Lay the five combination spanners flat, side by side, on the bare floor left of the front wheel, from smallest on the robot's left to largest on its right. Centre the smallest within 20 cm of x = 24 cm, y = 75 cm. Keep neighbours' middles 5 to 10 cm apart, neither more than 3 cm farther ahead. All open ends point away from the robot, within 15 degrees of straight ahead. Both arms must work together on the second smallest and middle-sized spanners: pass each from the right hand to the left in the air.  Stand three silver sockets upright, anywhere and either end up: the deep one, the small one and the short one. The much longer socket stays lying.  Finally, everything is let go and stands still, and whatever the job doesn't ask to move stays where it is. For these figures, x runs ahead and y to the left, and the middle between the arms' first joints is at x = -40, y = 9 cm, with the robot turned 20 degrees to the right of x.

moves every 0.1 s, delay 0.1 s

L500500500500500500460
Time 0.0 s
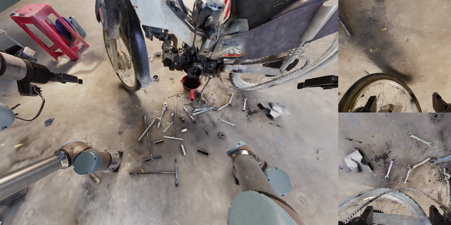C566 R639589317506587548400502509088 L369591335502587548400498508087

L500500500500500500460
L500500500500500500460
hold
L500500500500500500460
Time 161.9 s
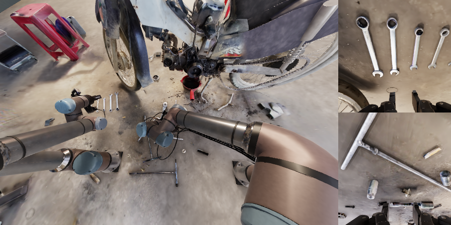C566 R504675308560571536449500586041 L338660359480571568404500472029

R475519540498476502500
R472518546499472501500
R472516548500470500500
R474512546502471498500
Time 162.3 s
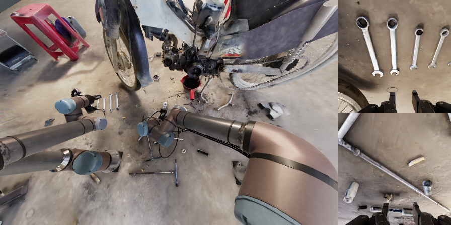C566 R497679317550573546433500574041 L338660359480571568404500472029

R479508540502474497500
R485505531502480497500
R491504520502487498500
R496503512501493498500
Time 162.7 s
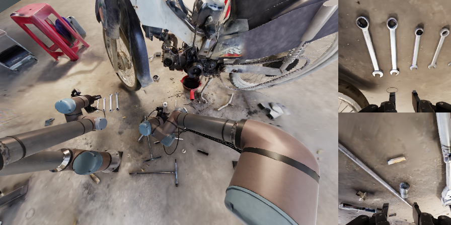C566 R492681325542572556420500560041 L338660359480571568404500472029

R499503506501496499500
R500503502
R501503501
R501502500
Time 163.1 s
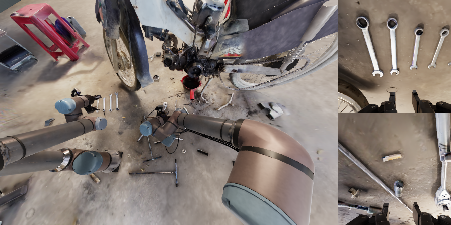C566 R491681328539571559417499556041 L338660359480571568404500472029

R501502500
R501502500
hold
hold
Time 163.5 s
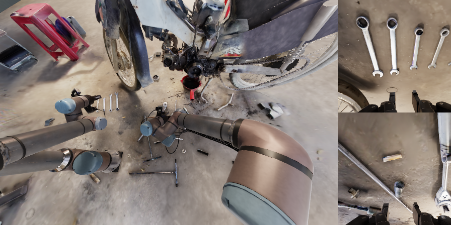C566 R491682328540571559417500556041 L338660359480571568404500472029

hold
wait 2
R500500500500501500490
R500501500500500500490
R500502500500500500490
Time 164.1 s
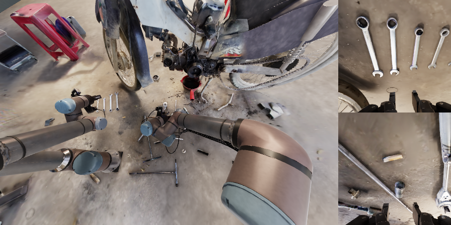C566 R491682328540571559417500556041 L338660359480571568404500472029

R500502501
R500503501500500500495
R500504501
R500504500
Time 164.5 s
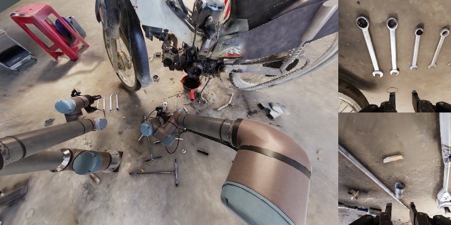C566 R491682328540571559417500556031 L338660359480571568404500472029

R500504500
R500503500
R500503501
R500503501
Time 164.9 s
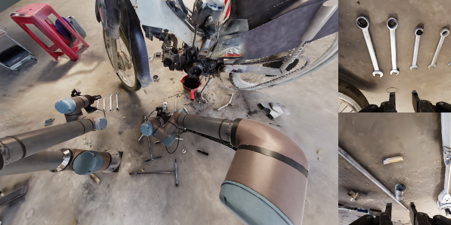C566 R491683328540571559417500556031 L338660359480571568404500472029

R500504501
R500504501
R500504500
R500504500
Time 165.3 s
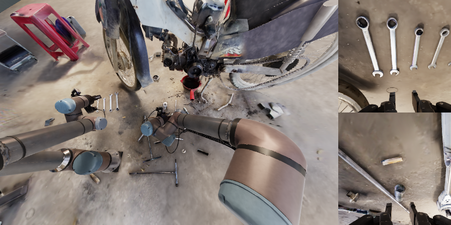C566 R491684328540571559417500556031 L338660359480571568404500472029

R501505500
R501505500500499500500
R501504500
R501504501
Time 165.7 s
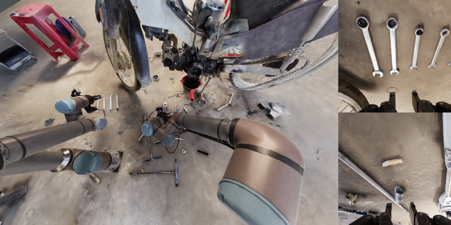C566 R491685328540571559417500556031 L338660359480571568404500472029

R500504501
R500504501
R500504500
R500504500
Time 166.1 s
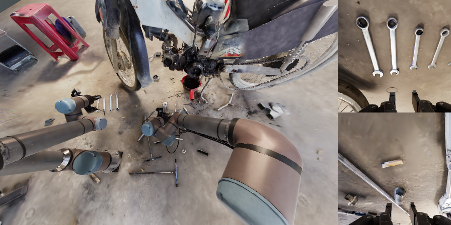C566 R491686328540570559417500556031 L338660359480571568404500472029

R501504500
R501504500
R501505500
R500504500
